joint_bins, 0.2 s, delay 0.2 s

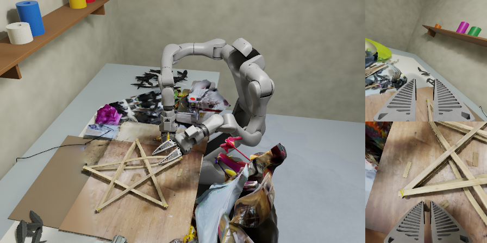R joints 22 -19 -100 -91 99 -62 -7, 477 105 62, 11 30 -95, 93 -36 0, 14. L joints 72 1 -23 -141 -47 54 32, 617 411 291, 95 26 -17, 31 -85 41, 43. Camera 887 1488 1247, -28 -78 -56, -94 34 0

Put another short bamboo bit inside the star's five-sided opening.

132 129 122 128 131 133 129 23 128 128 128 128 128 128 128 94
